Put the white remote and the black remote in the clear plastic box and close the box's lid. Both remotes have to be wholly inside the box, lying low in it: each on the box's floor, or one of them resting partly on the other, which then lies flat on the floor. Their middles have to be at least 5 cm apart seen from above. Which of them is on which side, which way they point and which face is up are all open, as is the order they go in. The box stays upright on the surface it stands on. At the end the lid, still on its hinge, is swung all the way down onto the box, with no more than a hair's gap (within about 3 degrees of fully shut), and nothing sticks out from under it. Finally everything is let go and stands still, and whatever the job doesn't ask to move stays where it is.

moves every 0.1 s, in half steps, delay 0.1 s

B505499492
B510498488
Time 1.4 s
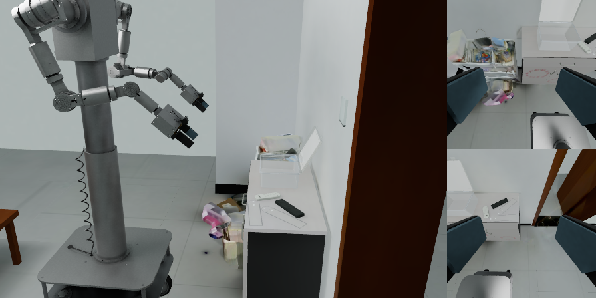C520 R469619594575565494490501400082e351583600 L472637790571569490489498401082e358586808 E500552

B514497484
B518497482
B518496481
B519496481
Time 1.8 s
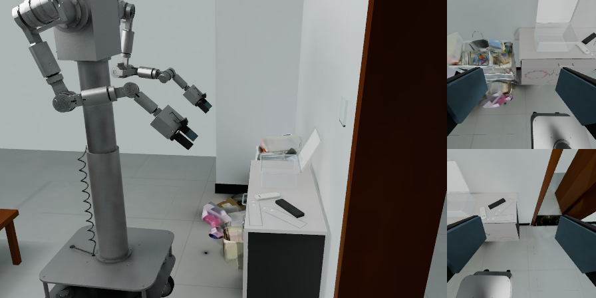C520 R469619590575565492488502401082e352583599 L478637786571569488486498401082e364586807 E500552

B519496481
B519496481
B519496481
B518496481
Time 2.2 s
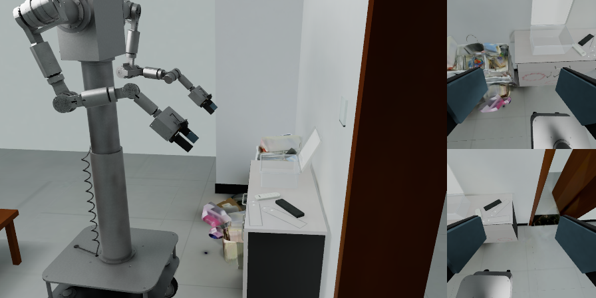C520 R470619584575565489484502401082e353583598 L485637779571569486482498402082e372586804 E500552

B518496481
B518496481
B518496481
B519496481
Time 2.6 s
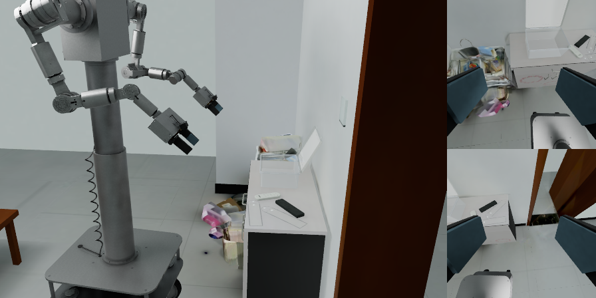C520 R470619578574565486481502402082e353583596 L492637773570569483479498402082e380586802 E500552

B519496480
B519496480
B519496481
B519496481
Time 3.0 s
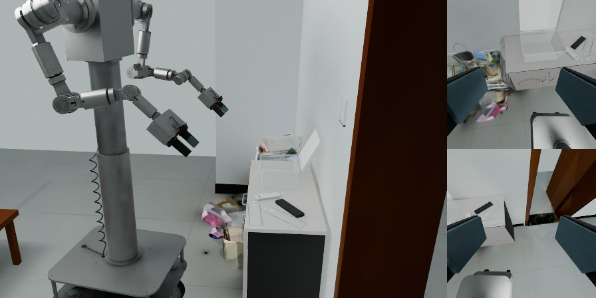C520 R470619572574565484477502403082e354583594 L500637766569569481475498403082e389586799 E500552

B519496481
B519496481
B518496481
B518496481
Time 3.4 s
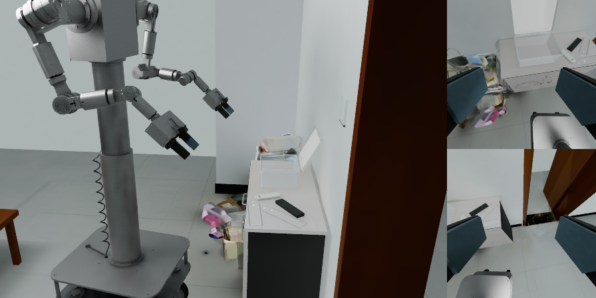C520 R470619566573565481473502404082e355583592 L507637758569569478472498404082e397586795 E500552

B518496481
B518496481
B519496481
B519496481
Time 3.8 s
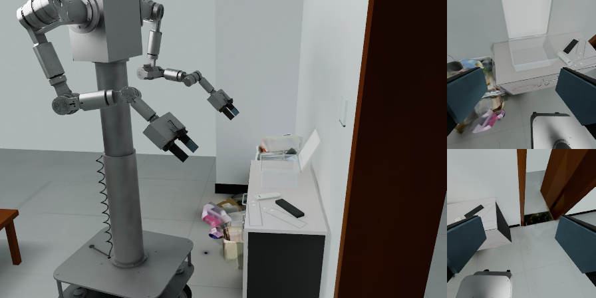C520 R469619560572565478470502405082e355583590 L513637751568569476468498405082e405586792 E500552

B519496481
B519496480
B519496481
B519496481
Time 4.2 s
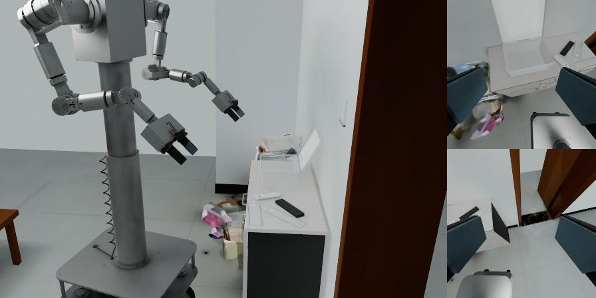C520 R469619554572565476466502406082e356583588 L519637743567569473465498406082e413586788 E500552

B519496481
B519496481
B518496481
B518496481
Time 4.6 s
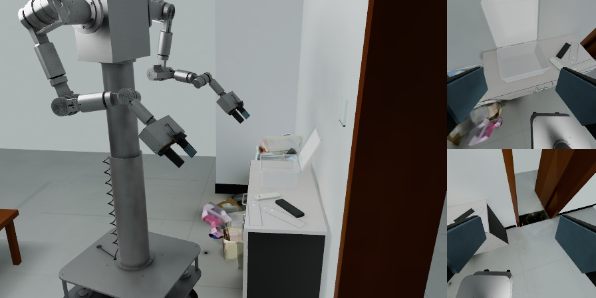C520 R468619548571565473463502407082e356583586 L525637735566569471461498408082e420586784 E500552

B518496481
B519496481
B519496480
B519496480
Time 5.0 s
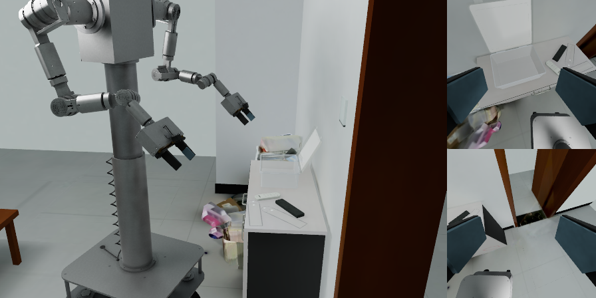C520 R467619542570565470460502409082e357583584 L531637727565569468458498409082e428586779 E500552

B519497481
B519497481
B519497481
B519496481
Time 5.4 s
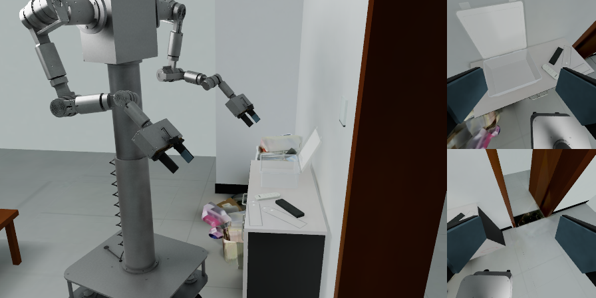C520 R465619536568565468456502410082e357583582 L536637718563569466455498411082e435586775 E500552

B519496481
B519496481
B518496481
B518496481
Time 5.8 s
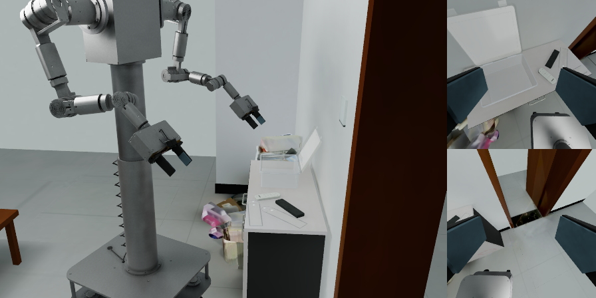C520 R464619530567565465453502412082e357583581 L542637710562569464452498413082e443586770 E500552

B518496481
B519496481
B519496480
B519496480
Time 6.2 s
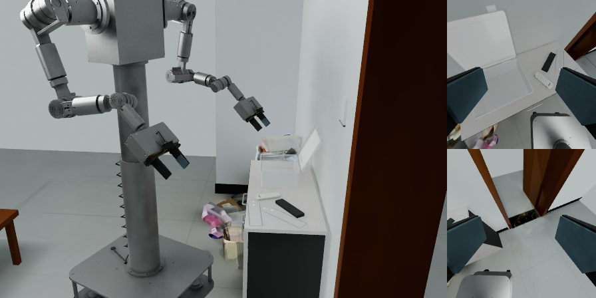C520 R462619524566565463450502413082e357583579 L546637701561569462448498414082e449586765 E500552

B519497480
B519497481
B519497481
B519496481
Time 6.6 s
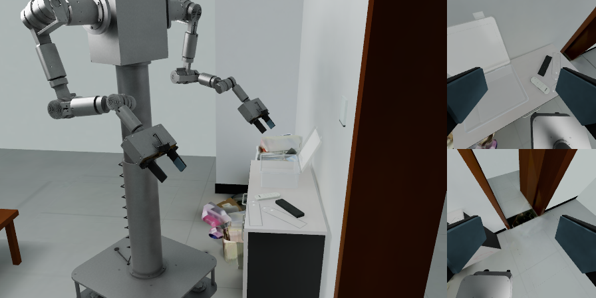C520 R460619518565565460447502415082e357583577 L551637692559569459445498416082e456586759 E500552

B519496481
B519496481
B519496481
B519496481
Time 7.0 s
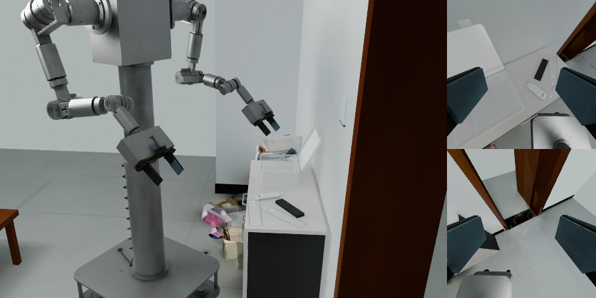C520 R458619513563565458444502417082e358583575 L555637683558569457442498418082e463586753 E500552

B519496481
B519497481
B519497481
B519497481
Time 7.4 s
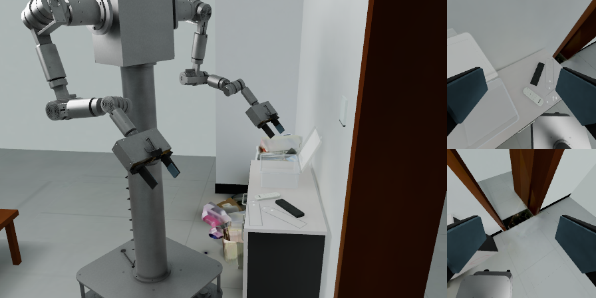C520 R455619507562565456441502420082e357583572 L559637673556569455439498421082e469586747 E500552

B519496481
B519496481
B519496480
B518496481
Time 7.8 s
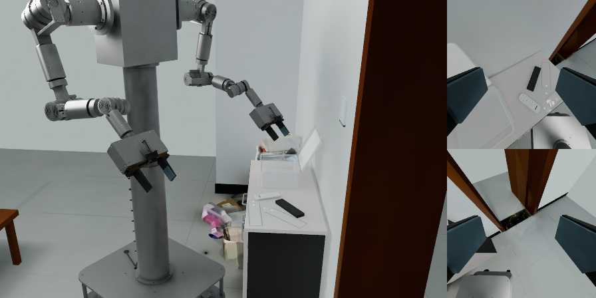C520 R453619501560565454438502422082e357583570 L562637664555569453436498423082e476586741 E500552

B518497481
B518497481
B519497481
B519497480
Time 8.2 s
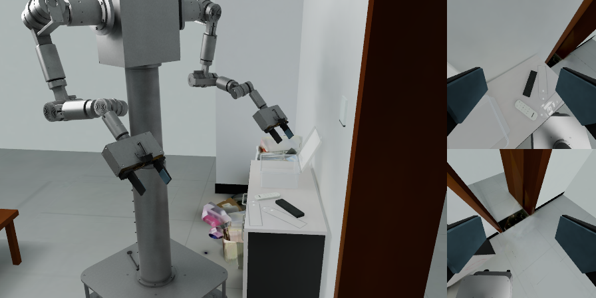C520 R450619496558565452435502424082e357583569 L565637655553569451434498425082e481586735 E500552

B519496481
B519496481
B519496481
B519496481
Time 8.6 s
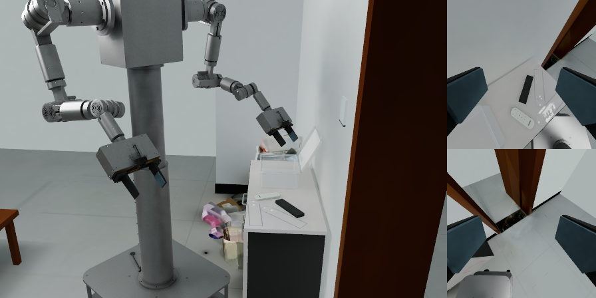C520 R447619491556565449432502426082e357583567 L568637645551569449431498428082e487586728 E500552

B519497481
B519497480
B519497481
B519497481
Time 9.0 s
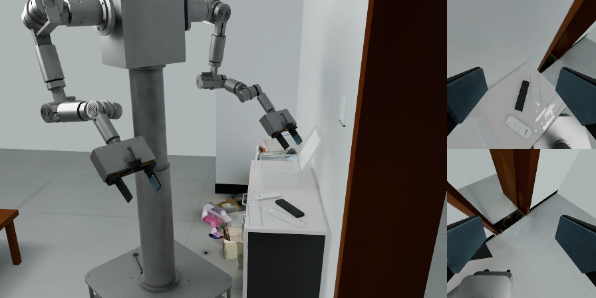C520 R444619486554565447430502429082e356583565 L570637635549569447428498430082e493586721 E500552

B519496481
B519496481
B519496480
B519497480
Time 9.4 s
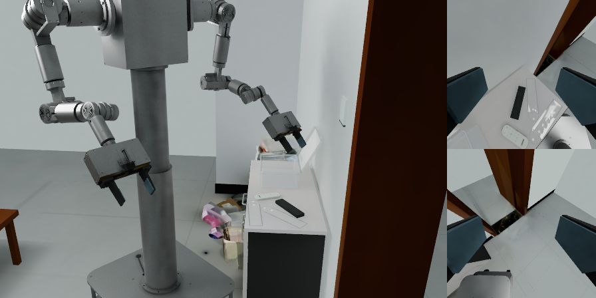C520 R440619480552565445427502432082e356583563 L572637625547569446426498433082e498586714 E500552

B519497480
B519497481
B514498487
B509498492
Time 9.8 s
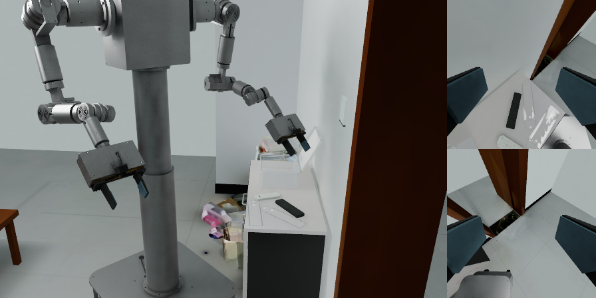C520 R437619475550565444425502434082e355583561 L574637615545569444423498436082e502586707 E500552

hold
hold
hold
hold
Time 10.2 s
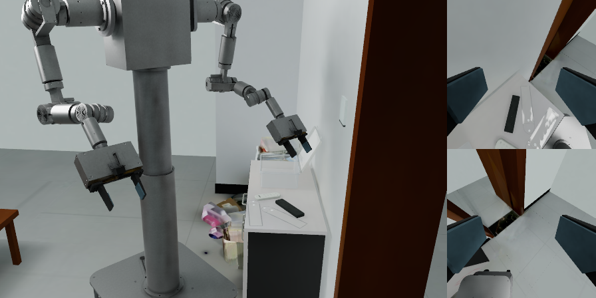C520 R436619474550565443424502435082e355583560 L574637612545569443423498437082e504586705 E500552

L498502499501502498500e502500501
L493508496504508498500e506500502
L486518499510514498500e510500503
L481526498515522494500e516498506
L474534497518530491500e521498506
L469542500522536489500e525498507
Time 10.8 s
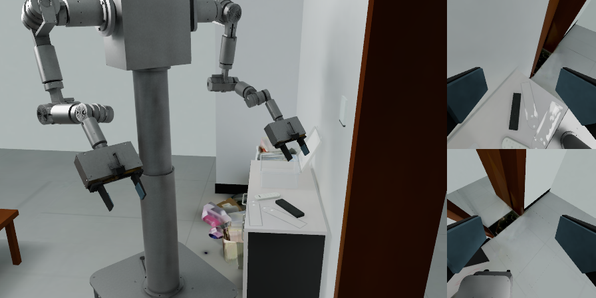C520 R436619474550565443424502435082e355583560 L570641612539573444415505447082e507586706 E500552

L464548506526540490500e529496508
L461554512527546489500e534494509
L459558518529550487500e535494511
L460562530530552488500e538492510
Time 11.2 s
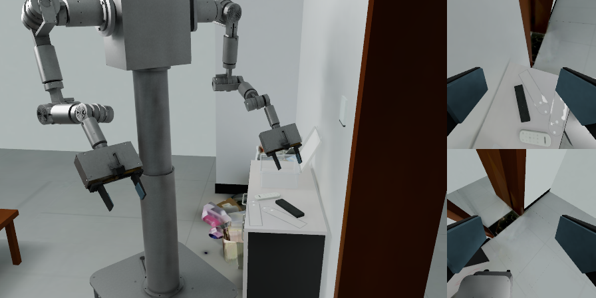C520 R436619474550565443424502435082e355583560 L562652614528581448404520479082e513585708 E500552

L463564539530556488500e538490510
L465564549530558488500e538490510
L467564559532558490500e541488510
L471562567532556490500e541488510
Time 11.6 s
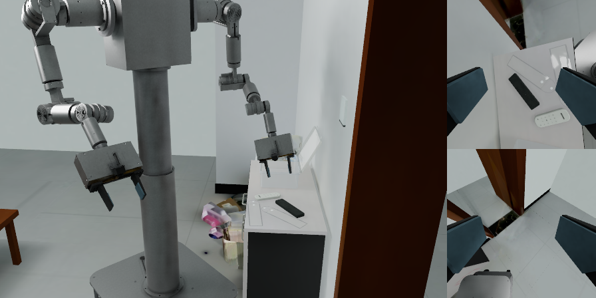C520 R436619474550565443424502435082e355583560 L553666622515590458407527526082e520583710 E500552

L478560575530556491500e538486510
L483556581529556493500e536486509
L489548586528554494500e534486509
L493542587527550496500e532486508
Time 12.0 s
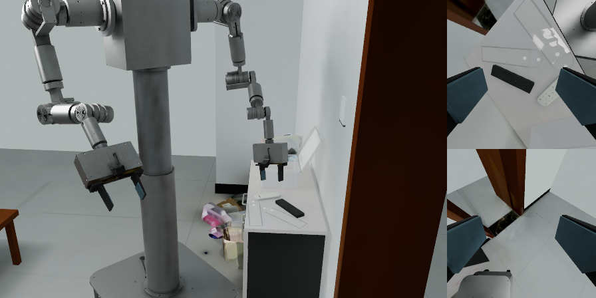C520 R436619474550565443424502435082e355583560 L548678639506597475429522567082e528580712 E500552

L498538584525546497500e531486507
L501532581524542499500e527486504
L504524573520536501500e523488506
L506518565516530500500e521488506
